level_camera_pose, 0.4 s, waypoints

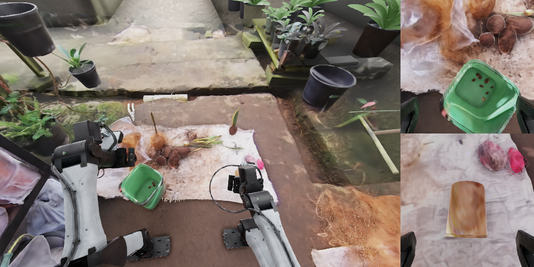R 179 718 291, 10 79 61, 99 -1 -14, 98. L -323 540 310, -3 89 46, 100 -1 9, 98. Camera 842, -2 78 63, 100 3 0
R545680323510579561599499486098 L419635328497589546600499509098

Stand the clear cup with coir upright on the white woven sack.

R544690320514573567598500480098
